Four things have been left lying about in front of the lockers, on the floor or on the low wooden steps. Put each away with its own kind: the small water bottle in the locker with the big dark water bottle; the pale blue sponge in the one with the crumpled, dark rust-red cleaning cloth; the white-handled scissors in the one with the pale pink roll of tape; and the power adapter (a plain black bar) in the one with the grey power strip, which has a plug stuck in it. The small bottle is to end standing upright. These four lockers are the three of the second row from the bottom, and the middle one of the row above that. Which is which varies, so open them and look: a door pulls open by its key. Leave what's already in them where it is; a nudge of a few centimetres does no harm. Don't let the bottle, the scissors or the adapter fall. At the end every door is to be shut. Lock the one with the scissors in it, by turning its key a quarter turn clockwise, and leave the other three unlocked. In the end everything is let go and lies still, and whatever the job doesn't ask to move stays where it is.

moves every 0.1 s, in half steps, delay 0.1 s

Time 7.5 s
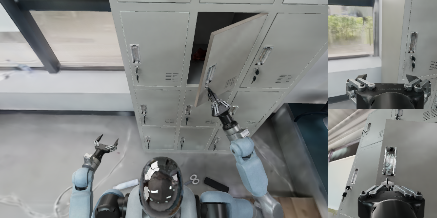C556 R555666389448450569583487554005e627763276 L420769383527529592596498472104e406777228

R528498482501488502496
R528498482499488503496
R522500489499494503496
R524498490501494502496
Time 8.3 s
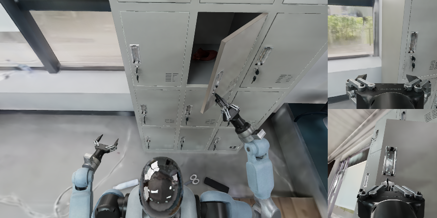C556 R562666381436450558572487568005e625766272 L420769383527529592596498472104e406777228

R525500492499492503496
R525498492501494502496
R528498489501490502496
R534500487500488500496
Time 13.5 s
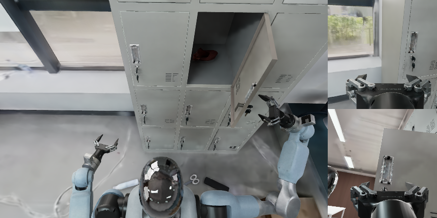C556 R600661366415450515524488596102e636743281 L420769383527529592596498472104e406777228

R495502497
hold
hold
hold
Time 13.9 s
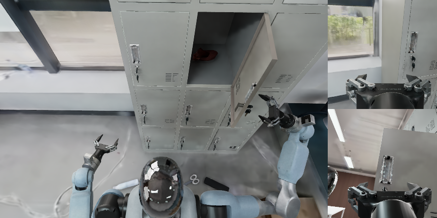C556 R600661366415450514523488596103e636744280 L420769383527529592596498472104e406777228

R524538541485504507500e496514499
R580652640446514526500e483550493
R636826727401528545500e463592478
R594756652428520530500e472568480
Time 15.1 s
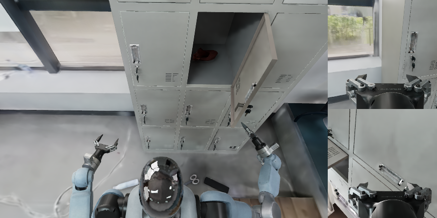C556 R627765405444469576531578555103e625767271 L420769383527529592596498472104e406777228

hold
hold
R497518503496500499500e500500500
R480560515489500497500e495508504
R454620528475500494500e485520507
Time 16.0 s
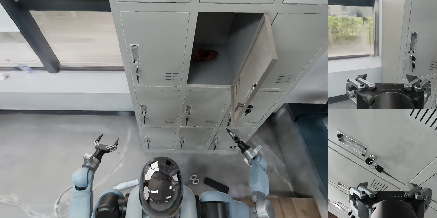C556 R606815411441503581540588526103e619774274 L420769383527529592596498472104e406777228

R316796466445484474500e451550529
R383674471467488483500e470530518
R375666453470484480500e466530520
R343722427463478464500e455536530
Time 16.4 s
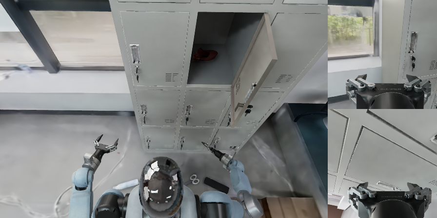C556 R580860405439536570555584505103e611782278 L420769383527529592596498472104e406777228

R360662434472482480500e460532519
R372640426477478476500e461528521
R367674405475470456500e452530533
R309690367474460454500e430540538
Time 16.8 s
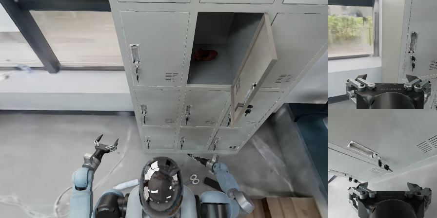C556 R549899386441565548573568499103e602788284 L420769383527529592596498472104e406777228

R337652377485458454500e433534539
R378618399493460454500e437526540
R397590418501462458500e440522537
R412564438507464464500e446518535
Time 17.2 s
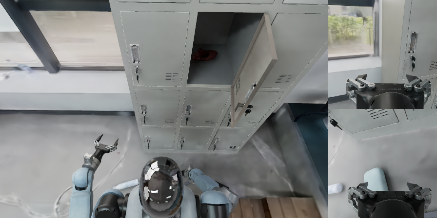C556 R521925365456585528589541519103e589794291 L420769383527529592596498472104e406777228

R432544455511468469500e453512530
R449528473511474475500e461508523
R463516485509480482500e470506518
R480508496507488489500e483502512
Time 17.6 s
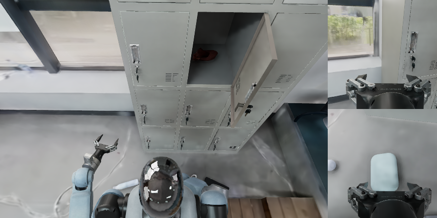C556 R510932358466590527590522538103e581797295 L420769383527529592596498472104e406777228

R496504501504496494500e494500506
R501500502
R501500502
hold
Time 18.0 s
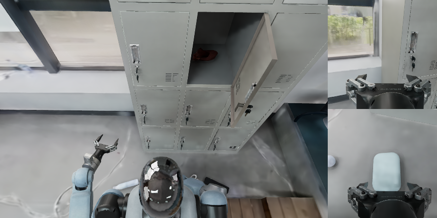C556 R509932358468590528590519540103e579797297 L420769383527529592596498472104e406777228

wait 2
R497508509
R492516515
R492520515
R496520512
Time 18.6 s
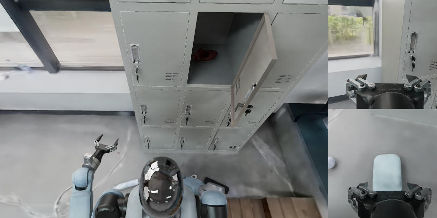C556 R507935360467590528590520540103e576797298 L420769383527529592596498472104e406777228

R499520511
R497518511
R499514509
R500512506
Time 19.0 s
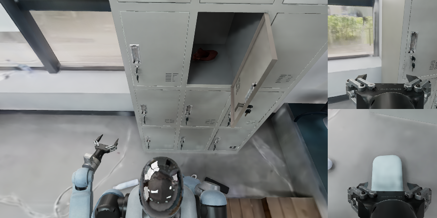C556 R507938362468590528590520540103e570798300 L420769383527529592596498472104e406777228

R498512507
R498510507500502500500
R498510507
R500510506
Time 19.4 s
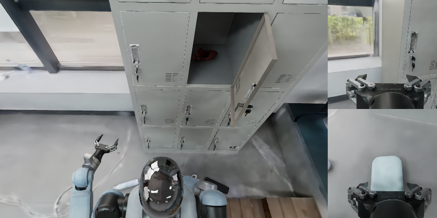C556 R506940363468590529590520539103e566798301 L420769383527529592596498472104e406777228

R498508507
R498508507
R498508507
R500508506
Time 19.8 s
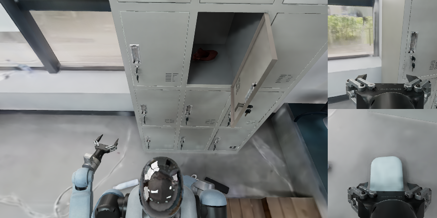C556 R505941364468590529590520539103e563799303 L420769383527529592596498472104e406777228

R500508506
R499508504
R497508505
R499508504
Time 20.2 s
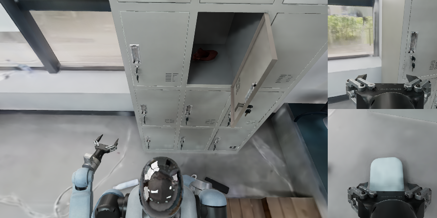C556 R504943365468590529590520539103e559799304 L420769383527529592596498472104e406777228

R499508504
R501506504
R501504502
hold
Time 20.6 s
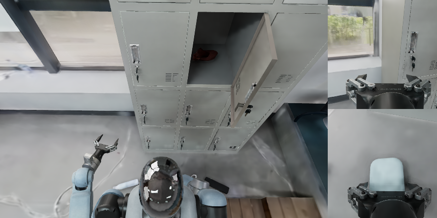C556 R504944366468590529590520539103e556798305 L420769383527529592596498472104e406777228

hold
hold
hold
R500500500500500500460
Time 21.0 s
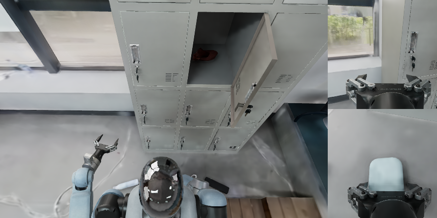C556 R504944365468590529590519539103e556798305 L420769383527529592596498472104e406777228

R500500500500500500460
R500500500500500500460
R500500500500500500460
R500500500500500500460
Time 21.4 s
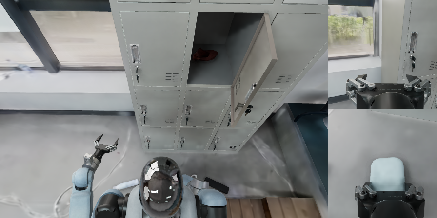C556 R504944366468590529590520539082e557798305 L420769383527529592596498472104e406777228

R500500500500500500460
R500464500
R500430500
R492400507504490501490
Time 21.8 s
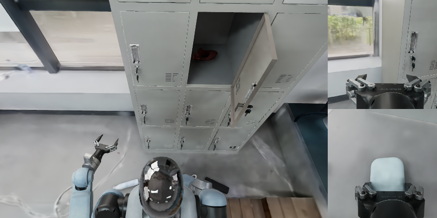C556 R508939366471591528591517538082e565797304 L420769383527529592596498472104e406777228

R475386508508478497490
R482394514511470494490
R486406521513466494490
R494424521513464489490
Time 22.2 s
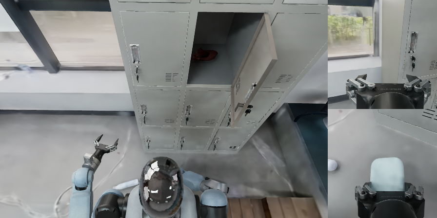C556 R507919368470591528583510556082e584792305 L420769383527529592596498472104e406777228

R499432521513464489490
R499438517513464489490e537456549
R504442518513466489490e535452554
R504446518515464487490
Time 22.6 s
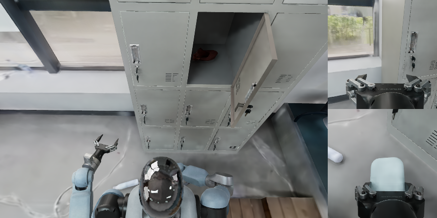C556 R508907373471591530566497575082e592785312 L420769383527529592596498472104e406777228

R504446518515464487490
R502446514513466487490
R505446515513466487490
R504446513513466489490e519440553
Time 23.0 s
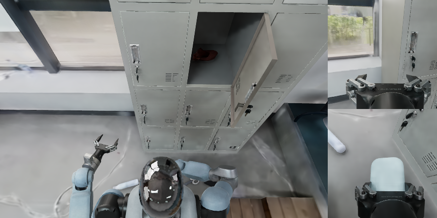C556 R509897377472591532544483588082e596775321 L420769383527529592596498472104e406777228

R507446515513466489490e518434555
R509446516515464487490
R509444514515464487490
R509446510513466487490
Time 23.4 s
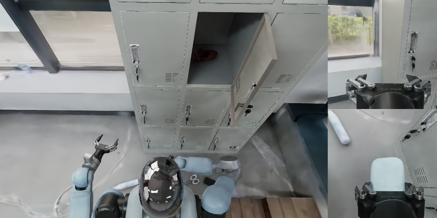C556 R510886380472590534519470594082e600763330 L420769383527529592596498472104e406777228

R510446511513468487490e508432544
R510444511513466487490e504426545
R509442514515466487490
R510442511514466485490
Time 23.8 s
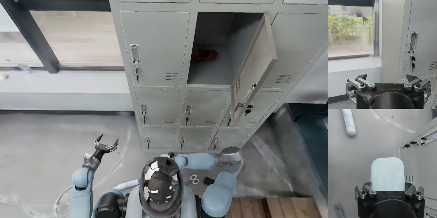C556 R512875383472589536493460592082e601751337 L420769383527529592596498472104e406777228

R511442507514468485490
R511438509514468485490
R512440504514468485490e492418532
R511438507514468485490e487414532
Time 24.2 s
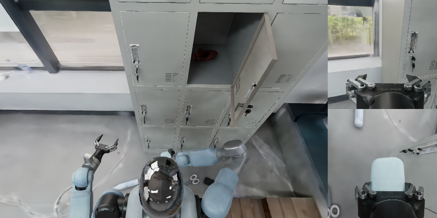C556 R515863386474588539468454582082e602737343 L420769383527529592596498472104e406777228

R508438506515466482490
R510438505515468482490
R509438503514468485490
R512436504514468485490
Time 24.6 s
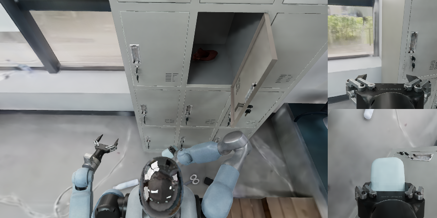C556 R517851387475587543444451566082e599721347 L420769383527529592596498472104e406777228

R512434504513468483490
R509434503513468483490e479412507
R510434505516468484490e480412502
R509462501510482491490
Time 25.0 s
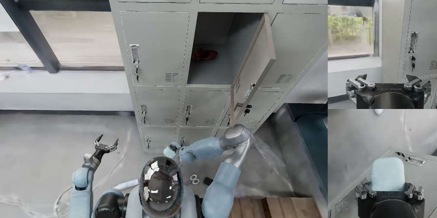C556 R519837389474585547425452545082e597707348 L420769383527529592596498472104e406777228

R504488494
R500502494
hold
hold
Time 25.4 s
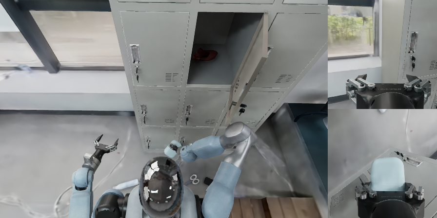C556 R519836389475585547423453543082e596701348 L420769383527529592596498472104e406777228

R506474500506486492490
R512446504512472485490
R513430506514468485490
R515432506513468483490
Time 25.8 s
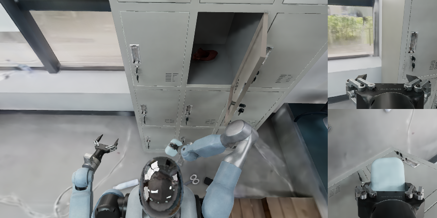C556 R521827390474583549414457528082e594692346 L420769383527529592596498472104e406777228

R515432506513468483490
R515432506515468482490
R516432505515470482490
R514432504513468483490
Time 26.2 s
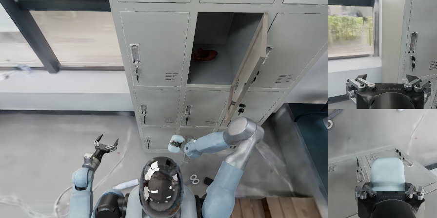C556 R523814391473582551406467502082e592675340 L420769383527529592596498472104e406777228

R515428508513468481490
R516428510513470481490
R514426510513470481490e493434446
R513426508513470481490e493438441
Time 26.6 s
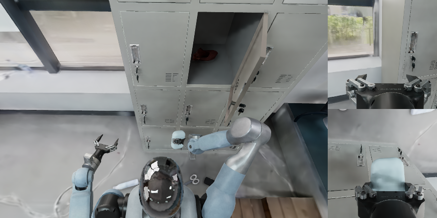C556 R526800392472581551404481478082e589661330 L420769383527529592596498472104e406777228

R512422511513470481490
R512422511512468479490
R514420516512470479490
R514420516510470480490
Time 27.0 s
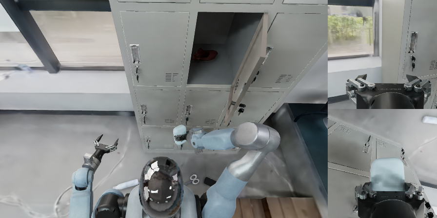C556 R529785393472581551411497455082e586649317 L420769383527529592596498472104e406777228

R513416521511470477490
R514412525511472477490
R514410523510472478490
R516406524510472478490
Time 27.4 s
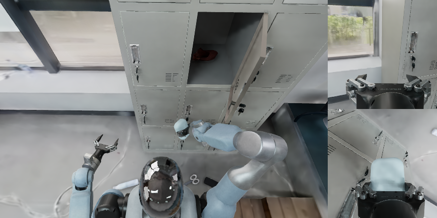C556 R531769396474583550424514437082e582640304 L420769383527529592596498472104e406777228

R518402523511472475490
R518398523511474475490
R521392525508474474490e503486444
R525388525508474474490e506490449
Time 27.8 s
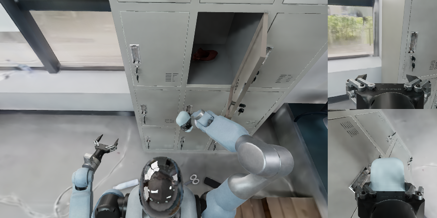C556 R536748399480585549446532422082e578635291 L420769383527529592596498472104e406777228

R523382526509476476490
R528382520508480474490
R533380517506486473490
R536380513506490473490e486492465
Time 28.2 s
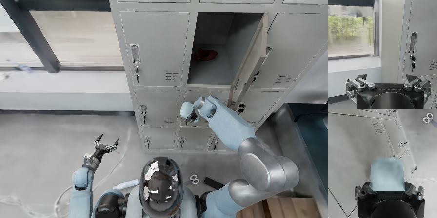C556 R542729401488586549463542417082e576633283 L420769383527529592596498472104e406777228

R540380514506492473490e489494472
R540382514504494475490
R544386524506496473490
R549390532505496471490
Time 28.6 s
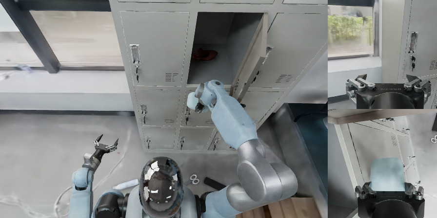C556 R551706403504586550477550416082e571631280 L420769383527529592596498472104e406777228

R551404553505496471490e483500537
R554416573505496471490e495506561
R526456548502498487490
R504484518
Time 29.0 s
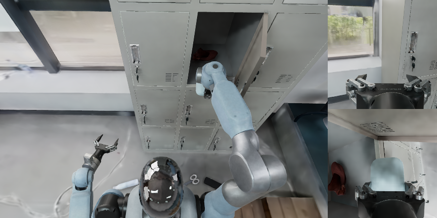C556 R561691413518583553488555417082e567631285 L420769383527529592596498472104e406777228

hold
hold
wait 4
R501500508499500498490e501502510
R505498528499496492490e506506532
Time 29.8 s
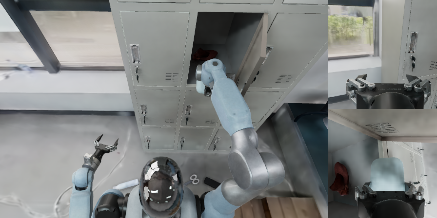C556 R560691414518583553489555417082e567631289 L420769383527529592596498472104e406777228

R511496553499492485490e512514557
R516496575501492483490e520524580
R525498589501494483490e524532593
R535502592501496483490e526540597
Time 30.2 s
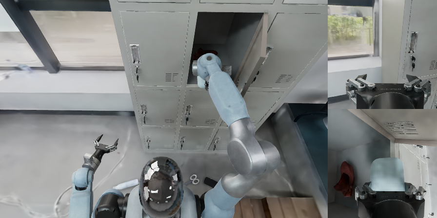C556 R564690427527580553500555417082e570636301 L420769383527529592596498472104e406777228

R545504591501500485490e524546593
R547508577501502489490e522546579
R542510558502504493490e518538559
R530506534e514526535
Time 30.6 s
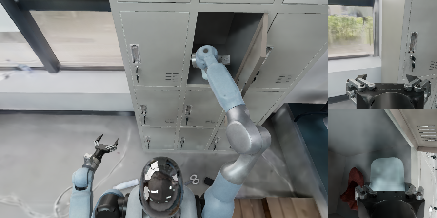C556 R574691442535577554505556417082e574643316 L420769383527529592596498472104e406777228

R513502515e507512515
R506498504
hold
hold
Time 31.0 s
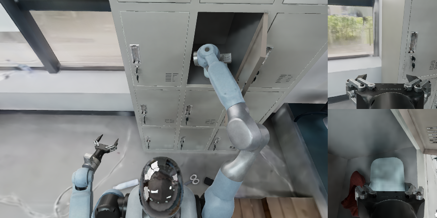C556 R575692444535577554505556417082e575645319 L420769383527529592596498472104e406777228

hold
R502504499
R502508499
R500510500
R500510500
R500510500
R502510499
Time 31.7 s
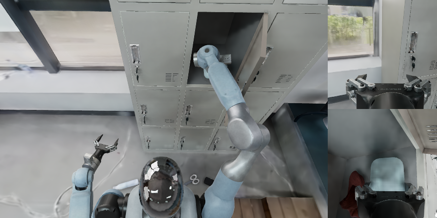C556 R575694444535577554505556417082e576645319 L420769383527529592596498472104e406777228

R500510500
R500510500
R500508500
R500508500
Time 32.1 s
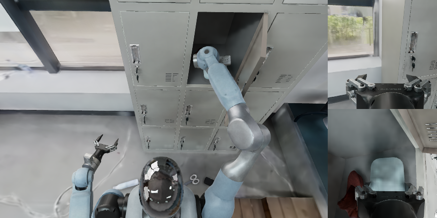C556 R575695444535577554505556417082e576645319 L420769383527529592596498472104e406777228

R500510500
R502510499
R502510499
R500510500
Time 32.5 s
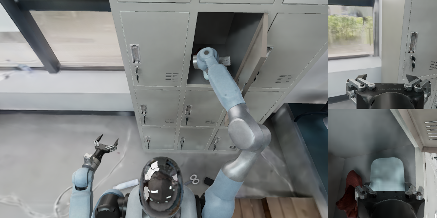C556 R575696444535577554505556417082e577646319 L420769383527529592596498472104e406777228

R500508500
R500510500
R500510500
R500510500
